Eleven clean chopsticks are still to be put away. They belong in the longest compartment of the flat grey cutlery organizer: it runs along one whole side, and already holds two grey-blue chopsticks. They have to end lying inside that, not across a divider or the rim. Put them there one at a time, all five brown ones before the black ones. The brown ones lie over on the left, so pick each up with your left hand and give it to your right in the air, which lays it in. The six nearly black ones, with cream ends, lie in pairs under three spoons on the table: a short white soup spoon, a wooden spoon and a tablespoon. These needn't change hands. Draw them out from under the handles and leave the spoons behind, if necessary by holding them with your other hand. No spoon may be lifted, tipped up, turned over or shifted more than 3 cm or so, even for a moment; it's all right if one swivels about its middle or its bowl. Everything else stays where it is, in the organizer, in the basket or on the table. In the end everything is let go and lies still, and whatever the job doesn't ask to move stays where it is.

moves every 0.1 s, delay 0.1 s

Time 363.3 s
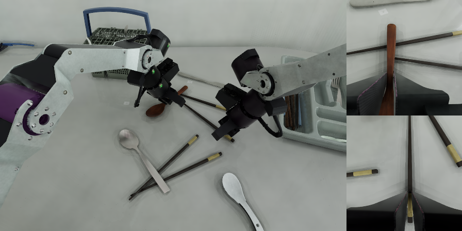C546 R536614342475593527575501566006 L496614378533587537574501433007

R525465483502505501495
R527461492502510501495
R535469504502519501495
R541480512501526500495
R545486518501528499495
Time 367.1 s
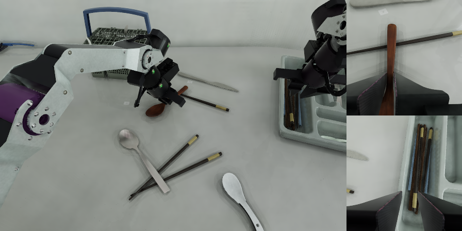C546 R576593362503592540600500492026 L496614378533587537574501433007

R442514515499464501500
R442514516499463500500
R441513516499463500500
R441513516499463501500
R441514517499463501500
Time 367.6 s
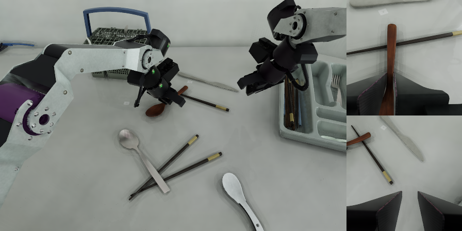C546 R548599369479592532584500554026 L496614378533587537574501433007

R446513516500466501500
R449512516500468501500
R462510512500477500500
R472508510500484500500
R485505504499492500500
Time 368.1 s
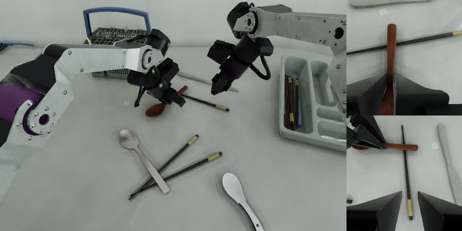C546 R528603375468593519550500587026 L496614378533587537574501433007

R494503503
R498501500
hold
R499501499
hold
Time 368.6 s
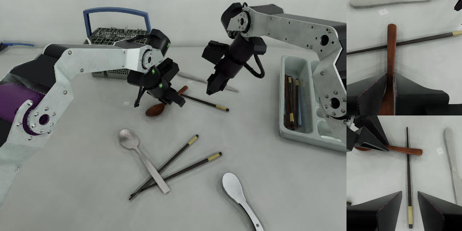C546 R527603376467593518549500587026 L496614378533587537574501433007

hold
hold
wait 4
R500508500500499501500
R501517500500497501500
R502525499500497500500
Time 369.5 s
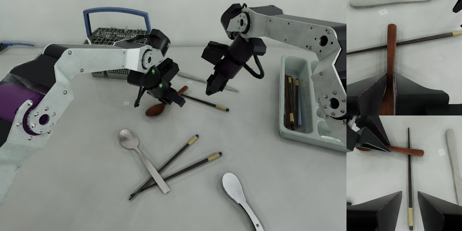C546 R526605376465592518546500589026 L496614378533587537574501433007

R504528499499498499500
R503524499
R502519500
R501510500500500500475
R502504500501500500475
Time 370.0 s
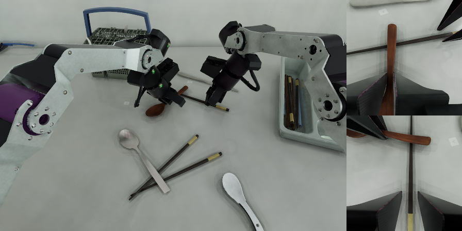C546 R526615376466593516544501590013 L496614378533587537574501433007

R501500501501500500487
R502500500500500500495
R501500500500500500495
R501501500500500500495
R512498495
R523495489
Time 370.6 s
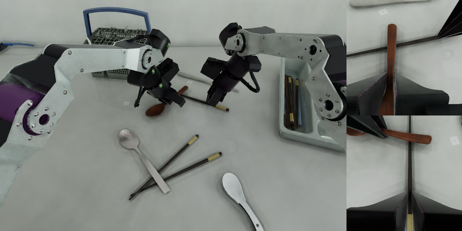C546 R527615375465592517543500590006 L496614378533587537574501433007

R537496483
R542496480
R543494478
R541491479
R535470484500504500495
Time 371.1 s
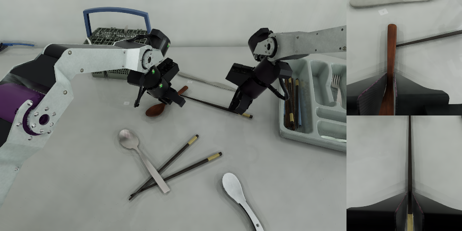C546 R546614366466593515543501590006 L496614378533587537574501433007

R530452488501506500495
R530448497503519500495 L500500500500500500520
R533455502503532500495 L500500500500500500520
R536469502502538499495 L500500500500500500515
R535476501501538499495
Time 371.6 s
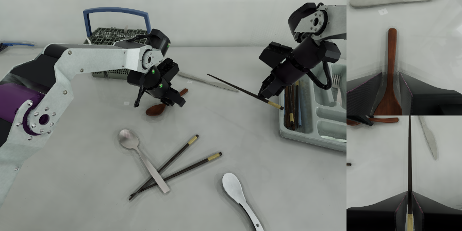C546 R562596364474593528575501566006 L496614378533587537574501433025

R535485500501538500495 L500487500
R536490500502538499495 L500474500
R536495501501539499495 L498466493498493503500
R534497502501539500495 L496462487496486505500
R532500506501535499495 L493474471489478507500
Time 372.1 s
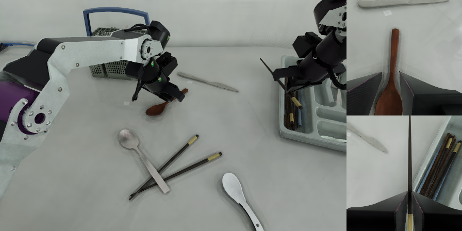C546 R580593364498593537600502501006 L493607375525591534581500441025

R530504507501532499495 L493487460485473509500
R518521506501520499495 L491494454482470509500
R509536504500509499495 L491497454480470507500
R503542499498504500495 L490497455479470504500
R501540497 L489499456479470502500
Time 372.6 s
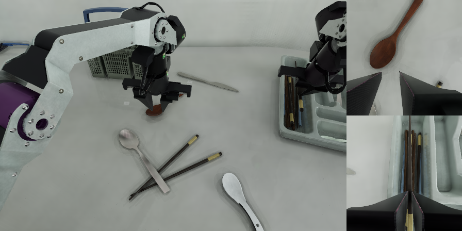C546 R588602367510592538596501471006 L487603353501600509600500492025

R500522498 L488500455479469499500
R500508499 L488499454479469496500
L485498455480469494500
R501498502 L485495456481470493500
R501498502 L488495467487478494500
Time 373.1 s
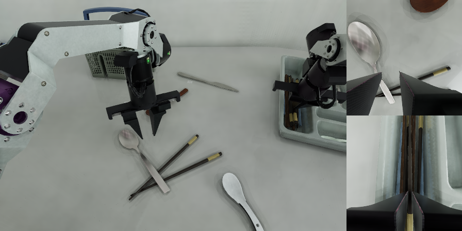C546 R588609365510593536595501470006 L483604330513596475589500546025

R500498501 L490496476491484495500
R500498501 L496497488496492497500
L497497495
L501498500
L501498500
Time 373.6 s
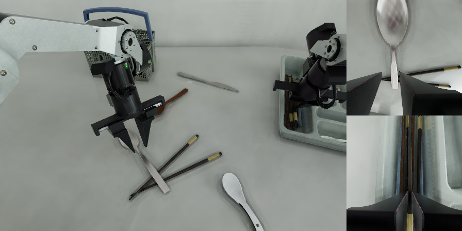C546 R588609366511593536595501470006 L480603324521593469582500557025

hold
hold
hold
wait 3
R500500500500500500514
R500500500500500500510
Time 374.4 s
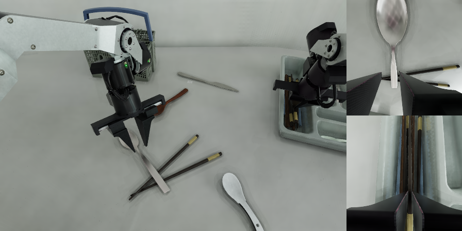C546 R588608366511593536595501470008 L480603324521593470582500557025

R500500500500500500507
hold
hold
hold
R500487500 L501509500
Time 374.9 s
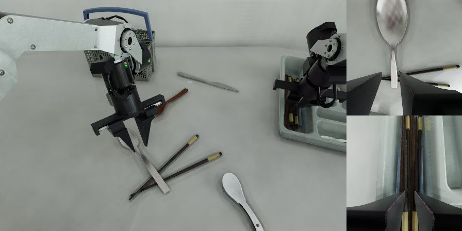C546 R588608366511593536595501470016 L480603324521593470582500557025

R500474500 L502518500
R494461499501494500511 L502523498
R488457498501488500511 L501525497
R474474492500475501506 L501523497
R462492489499465501500 L500520497
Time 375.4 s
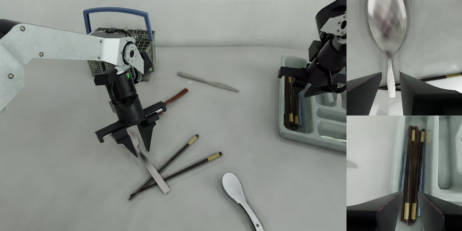C546 R584594365505592539599500487026 L481611325522593471582499558025

R457505483497462501500 L500513498
R457510482497462500500 L500506498
R458508482497461500500 L500502499
R457507482497461500500
R457507482497461500500 L501502499500500500474
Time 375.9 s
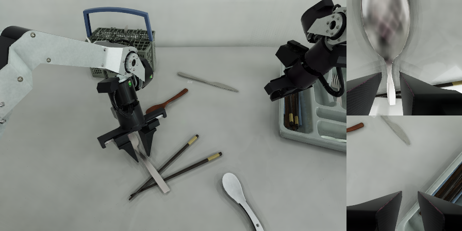C546 R564596358482593530584499554026 L481614325522593471582499558025

R457508482497461499500 L501502499500500500474
R458509483497461499500 L500501499500500500487
R457509484497461499500 L500500499500500500495
R458509484497461499500 L500500499500500500495
R457509483498461499500 L500500499500500500495
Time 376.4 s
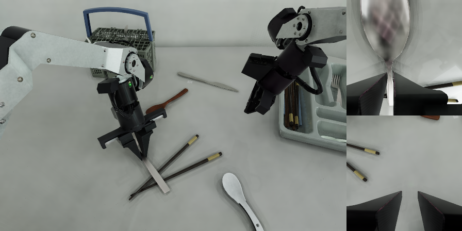C546 R543598350471595510529499596026 L481614325522593471582499558005

R458509484498462499500
R458508483498461498500
R457508484499461498500
R457509484499461498500
R459509485499462498500
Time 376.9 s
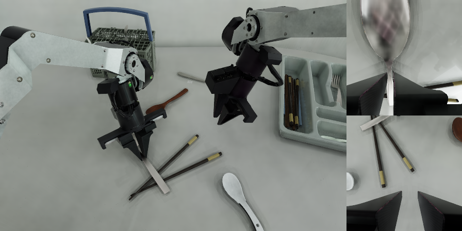C546 R523601343474596491461499592026 L481614324522593471582499558005

R461509485499463498500
R470508489499472499500
R478507492499481499500
R490505496500490499500
R497503498500496499500
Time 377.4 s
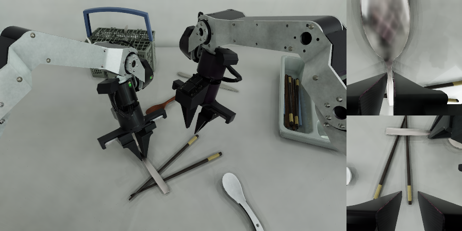C546 R510603338482597481427499568026 L481614324522593471582499558005

R500502499
R500502499
R500502498
R501503498
R500502498
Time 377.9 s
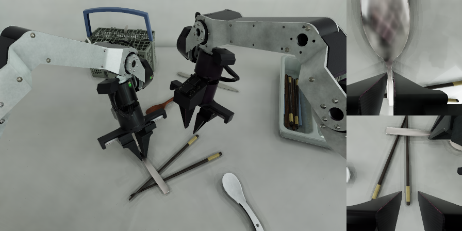C546 R510603338482597482426499567026 L481614324522593471582499558005

R500502499
hold
hold
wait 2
R499507499497499502500
R498514498495498504500
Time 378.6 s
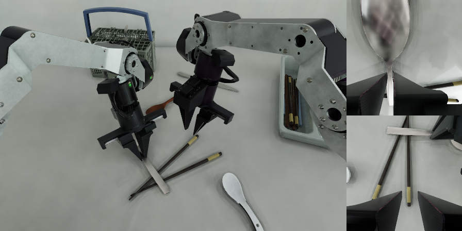C546 R510604338482596480425500566026 L481614324522593471582499558005

R498523497493498506500
R500527498492499506500
R501524500495500504500
R501520500
R500509500500500501474
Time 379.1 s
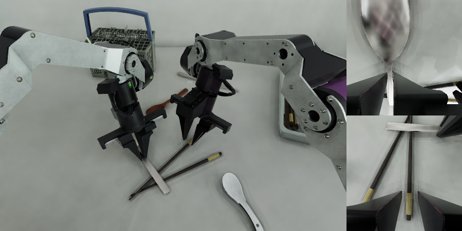C546 R509615337477593471423501564026 L481614324522593471582499558005

R500503500500500501474
R500501500499500500488
R500501500499500500495
R500502500500500500495
R500502500500500500495
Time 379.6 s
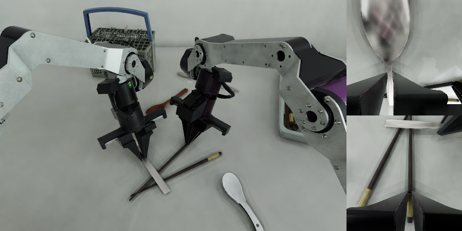C546 R509615337477593471423500564006 L481614324522593471582499558005

R510499506500504501495
R521497511500507500495
R537496517500511500495
R545495520500513499495
R549496517500514499495
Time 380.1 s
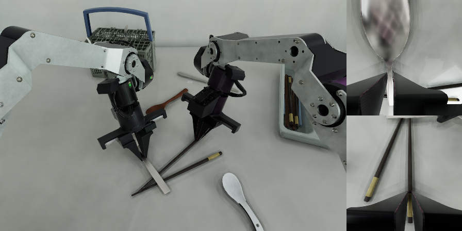C546 R520615342473592473431501572006 L481614324522593471582499558005

R549496513501514500495
R544487513501511500495
R539476515501509500495
R532455524502506500495
R528440530502505500495
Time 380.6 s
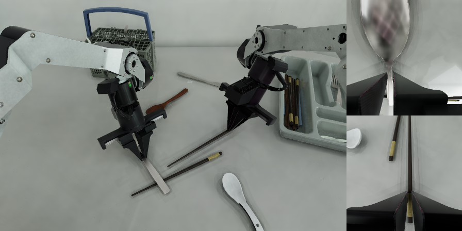C546 R540608348469592476444503583006 L481614324522593471582499558005

R530451529503517500495
R534468523503529500495
R534483511501537500495
R528489504501539500495
R522491497501538500495
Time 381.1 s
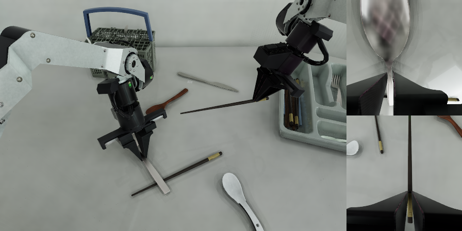C546 R555594357463593495490501599006 L481614324522593471582499558005

R521492495501537500495
R524493492501538500495
R527495490501538500495
R530495488501538500495
R531496487501538500495
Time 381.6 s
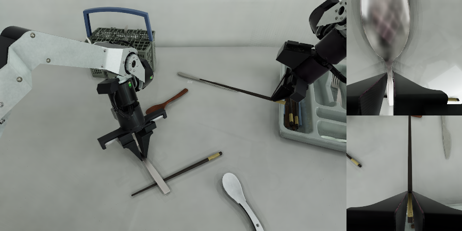C546 R567593355468592520555501584006 L481614324522593471582499558005

R529496489501539499495
R526496492501539499495
R522496497501538500495
R520496501501537500495
R520497506501538499495
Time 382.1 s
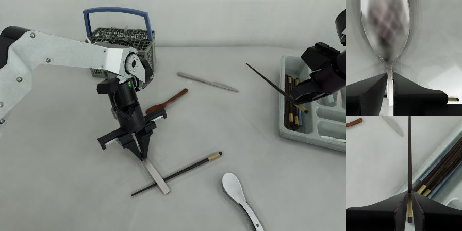C546 R579593352488593535596502528006 L481614324522593471582499558005

R518497509501538499495
R515500513501534499495
R513504517501531499495
R508520513501520500495
R503534508501508500495
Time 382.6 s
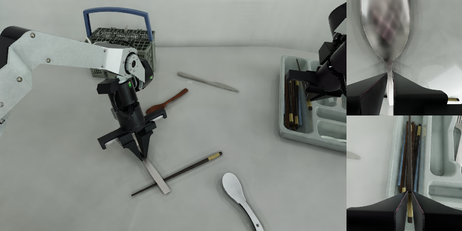C546 R587595358510592538596501472006 L481614324522593471582499558005

R501539501499503500495
R500538497
R500521498
R500508499
hold
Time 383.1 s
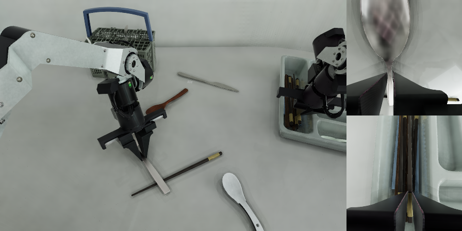C546 R588609357510593535596501471006 L481614324522593471582499558005

R500497502
R500497502
R500497502
R500497501
R500498501
R500498501
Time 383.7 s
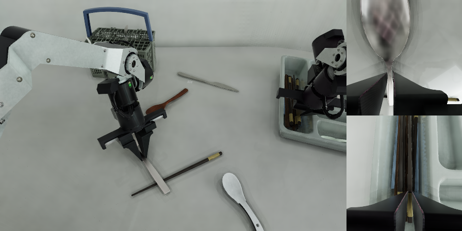C546 R588609358510593536595501470006 L481614324522593471582499558005

hold
hold
R500499500500500500514
R500499500500500500509
R500500500500500500506
hold
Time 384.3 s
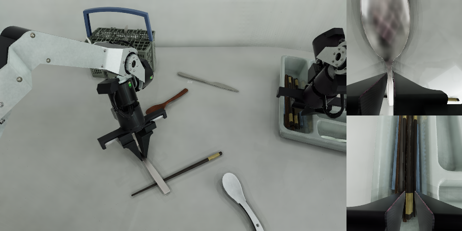C546 R588608358510592537595501470015 L481614324522593471582499558005

hold
hold
R500488499
R500476499
R494462499501495500511
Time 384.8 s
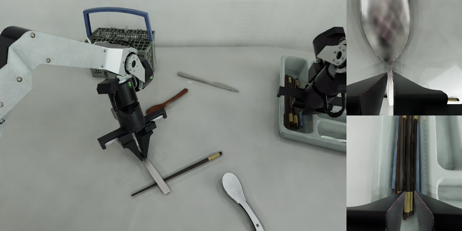C546 R587605357510593535595501470015 L481614324522593471582499558005

R488457498501489500511
R474473491500477500507
R463491485500467501500
R457504478498463501500
R457509475497463500500
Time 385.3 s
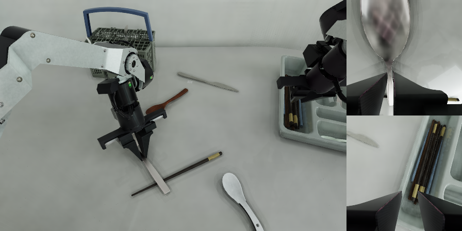C546 R575595353496593536599500513026 L481614324522593471582499558005

R456507476497462500500
R456506477498462500500
R457507476498462500500
R457507475497462500500
R457507475497463499500
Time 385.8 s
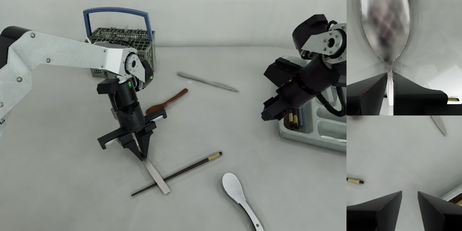C546 R554598342476594524569499572026 L481614324522593471582499558005

R456508476498462499500
R456509476498462498500
R457509477497462498500
R456508477498461498500
R456508478498462498500
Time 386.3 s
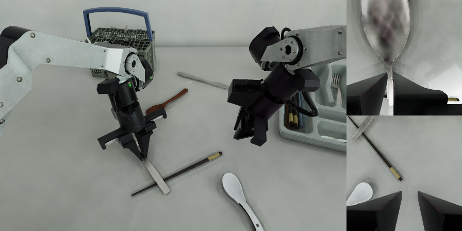C546 R533601331472596504508499600026 L481614324522593471582499558005

R458508478498463499500
R459508480499464499500
R470507484499474499500
R478505488499482499500
R490503495499491499500
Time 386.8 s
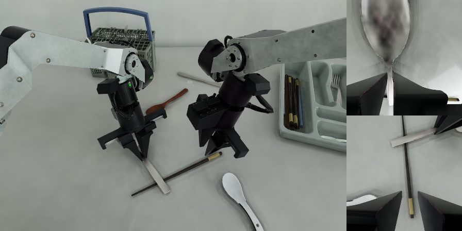C546 R516603322476596489457500590026 L481614324522593471582499558005

R496502499
hold
R501502499
R501502499
R501501499
hold
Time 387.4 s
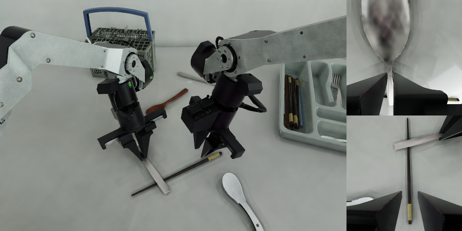C546 R515604322477596488455500589026 L481614324522593471582499558005

hold
hold
R500509500500499500500
R501517501500498500500
R501524501500498500500
R501527500499498500500
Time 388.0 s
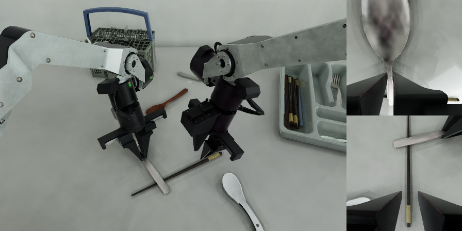C546 R515608322477596488453500588026 L481614324522593471582499558005

R502522499
R501517499
R500509500500500500474
R500504500500500500474
R500501500500500500488
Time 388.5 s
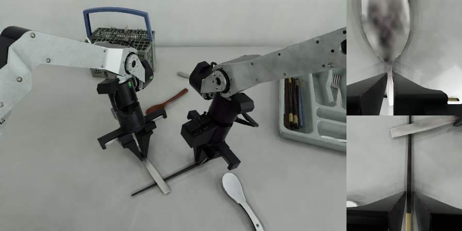C546 R515615322477596487452500587006 L481614324522593471582499558005

R500501500500500500495
R500501500500500500495
R500501500500500500495
R510498506
R521496511
R533496518
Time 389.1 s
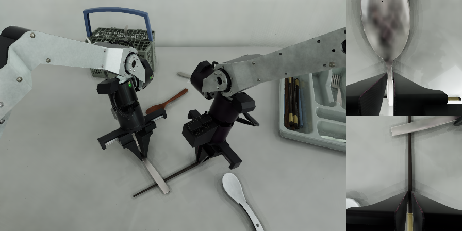C546 R518615324477596486450501587006 L481614324522593471582499558005

R537496522
R538496524
R539496524
R534478521501503500495
R529461518501504500495
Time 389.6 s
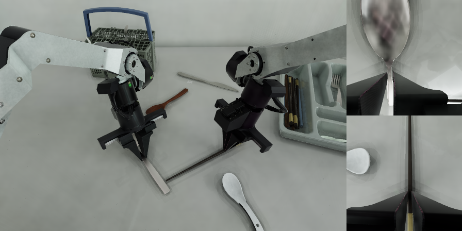C546 R537613333478596485452502588006 L481614324522593471582499558005

R526457520502515501495 L500500500500500500523
R527463524503527501495 L500500500500500500523
R528473522502534501495 L500500500500500500517
R526477519502536501495
R524478518502537501495 L500488500
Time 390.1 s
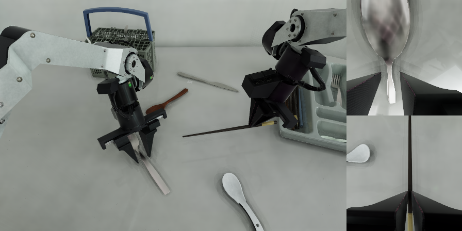C546 R550599341475597496494503600006 L481614324522593471582499558027

R524479518503538501495 L500476500
R526483516502538500495 L493462490
R528487515502537500495 L486452480
R529492512502537500495 L483460474
R530495511502537499495 L483473475
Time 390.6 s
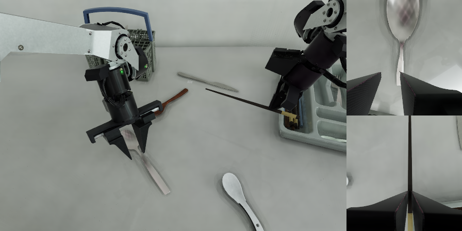C546 R563593349478597514559502581006 L477599318522593470582499558027

R528496512502537500495 L489487484
R527496514502537500495 L494495493
R526496516501537500495 L497498499
R524496519501537500495 L498500500
R523497524502537500495
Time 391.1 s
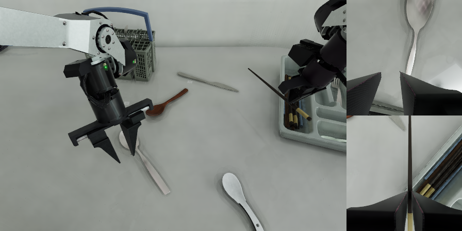C546 R576593355492597524597501526006 L475597313522593470581499558027

R523498525501537500495
R521502526501534500495
R520505525501530499495
R512521517500518500495
R506534510500508500495
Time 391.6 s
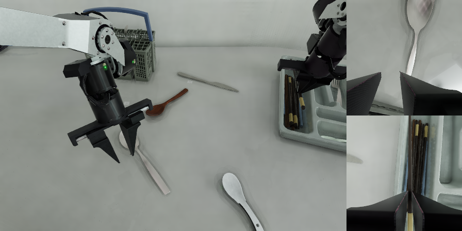C546 R585595366506596527596501473006 L474597314522593470582499558027

R503537503500504500495
R501535498
R500519498
R500506499
hold
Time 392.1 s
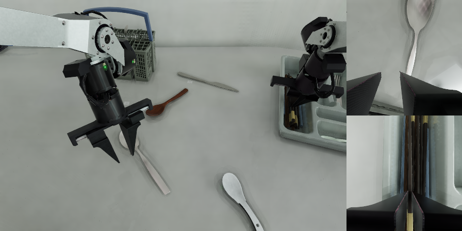C546 R586609366507597525596500470006 L474597314522593470582499558027

R500497502
R500497501
R500497501
R500498501
hold
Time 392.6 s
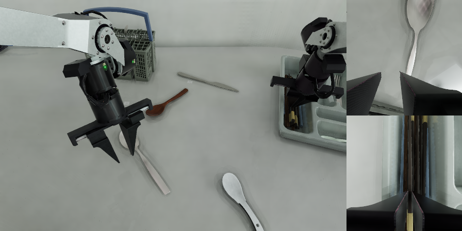C546 R586608366507596525595501470006 L474597314522593470582499558027

hold
R500500500500500500514
R500500500500500500509
R501500500500500500506
R500500500
